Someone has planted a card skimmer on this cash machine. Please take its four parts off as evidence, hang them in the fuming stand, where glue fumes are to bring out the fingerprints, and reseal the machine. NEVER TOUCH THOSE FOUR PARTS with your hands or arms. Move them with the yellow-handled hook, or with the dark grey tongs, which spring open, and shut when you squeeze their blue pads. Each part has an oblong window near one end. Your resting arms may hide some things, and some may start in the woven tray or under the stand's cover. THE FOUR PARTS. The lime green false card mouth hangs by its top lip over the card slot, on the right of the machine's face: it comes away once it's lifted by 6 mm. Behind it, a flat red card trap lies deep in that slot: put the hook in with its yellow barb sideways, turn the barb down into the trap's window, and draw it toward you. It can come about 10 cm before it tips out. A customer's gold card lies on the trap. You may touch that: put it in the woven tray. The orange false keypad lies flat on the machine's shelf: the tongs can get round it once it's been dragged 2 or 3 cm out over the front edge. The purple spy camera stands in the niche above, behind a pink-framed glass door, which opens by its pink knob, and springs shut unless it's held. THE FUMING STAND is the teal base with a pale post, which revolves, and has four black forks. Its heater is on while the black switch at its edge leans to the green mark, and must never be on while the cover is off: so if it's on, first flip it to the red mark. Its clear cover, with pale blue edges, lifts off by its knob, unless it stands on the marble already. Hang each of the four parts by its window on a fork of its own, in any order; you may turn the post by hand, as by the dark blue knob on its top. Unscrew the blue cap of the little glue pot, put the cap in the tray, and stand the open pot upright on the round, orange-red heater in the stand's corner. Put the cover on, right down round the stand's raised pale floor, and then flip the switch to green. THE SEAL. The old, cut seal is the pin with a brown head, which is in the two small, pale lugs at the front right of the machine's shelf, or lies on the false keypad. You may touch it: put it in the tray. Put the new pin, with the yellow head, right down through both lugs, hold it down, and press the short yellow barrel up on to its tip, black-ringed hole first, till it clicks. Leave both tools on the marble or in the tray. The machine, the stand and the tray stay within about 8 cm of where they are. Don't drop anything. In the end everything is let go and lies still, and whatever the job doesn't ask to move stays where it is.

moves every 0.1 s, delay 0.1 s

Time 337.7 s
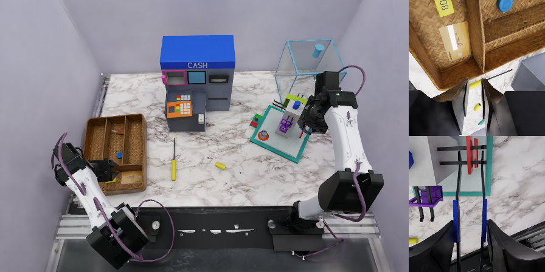C560 R596693369519591536587501451039 L418713339500590543499457590014

hold
hold
hold
R499498498
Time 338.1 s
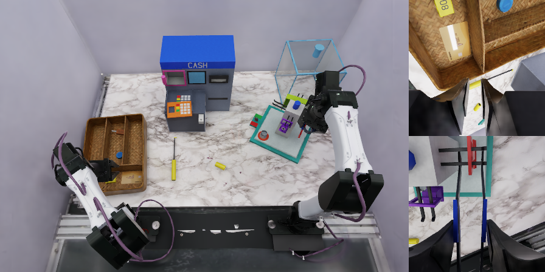C560 R596693369519591536587501451039 L418713339500590543499457590014

R498496496
R498496496
R499497496
R499497497
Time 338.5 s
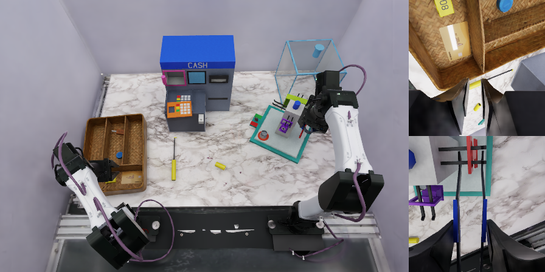C560 R596692369519591536587501451039 L418713339500590543499457590014

R499498497
R499497498
R499498498
R498494495
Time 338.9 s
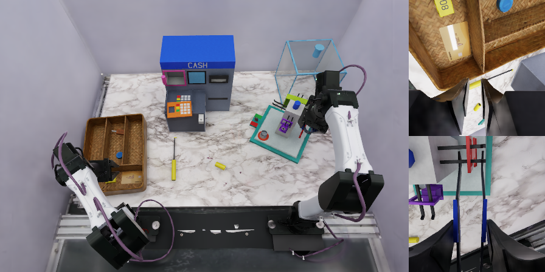C560 R596692369519591535587501451039 L418713339500590543499457590014

R496491492
R495487489
R494485487
R495486486
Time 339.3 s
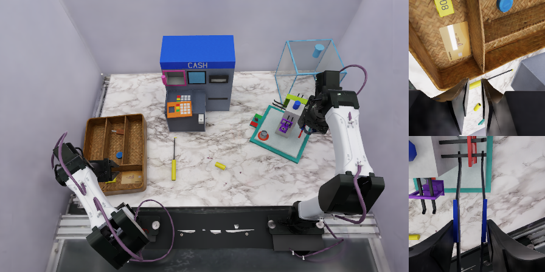C560 R595690367519591536587501451039 L418713339500590543499457590014

R495487486
R496489486
R496489487
R496489486
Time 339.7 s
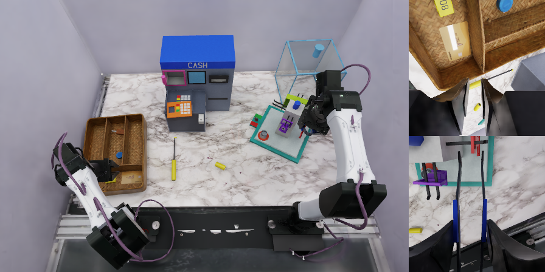C560 R593686364518591537587502451039 L418713339500590543499457590014

R497489486
R499492489
R501495492
R502499495
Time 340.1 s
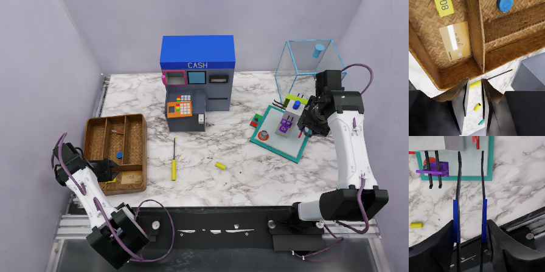C560 R591683361518591537587503451039 L418713339500590543499457590014

R503500498
R502500499
R503500499
R502500500
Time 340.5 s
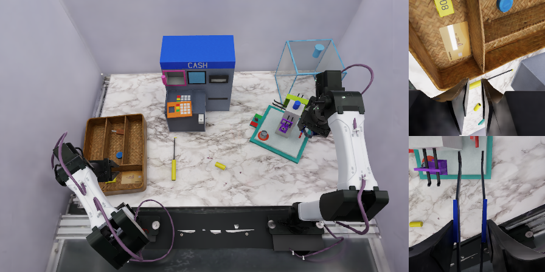C560 R591683360518591536587502451039 L418713339500590543499457590014

hold
hold
hold
hold
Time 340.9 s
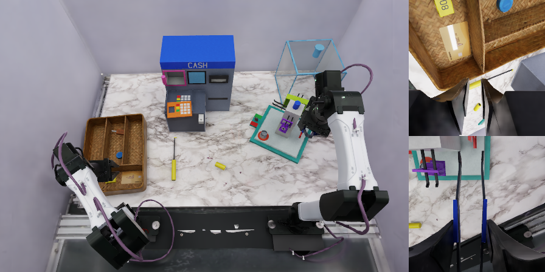C560 R592683360520591536587501451039 L418713339500590543499457590014

hold
hold
hold
hold
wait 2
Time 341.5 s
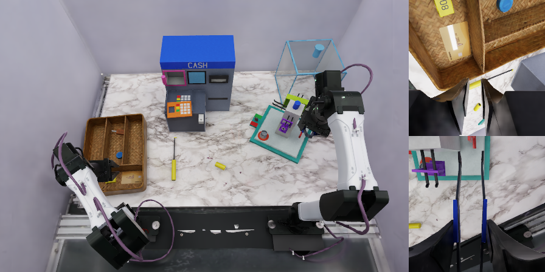C560 R592683360520591536587501451039 L418713339500590543499457590014

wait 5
R501496494503495496500
R501491489506490492500
R502487484509486489500
R503487481510484486500
R505489483510484485500
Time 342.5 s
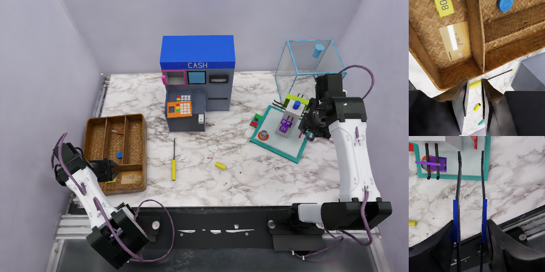C560 R591679356521588543590499457039 L418713339500590543499457590014

R506492487509484484500
R503495491508484483500
R501496493508484482500
R495498495508484482500
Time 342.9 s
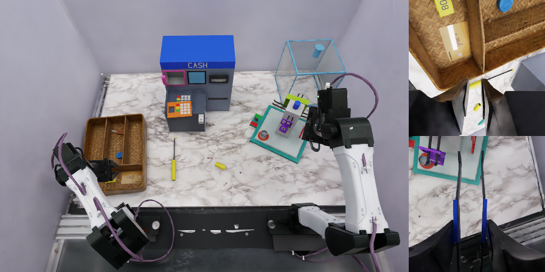C560 R590674350524579556595491471039 L418713339500590543499457590014

R492499496509485482500
R488501498509486482500
R485504500509488482500
R481507502509490482500
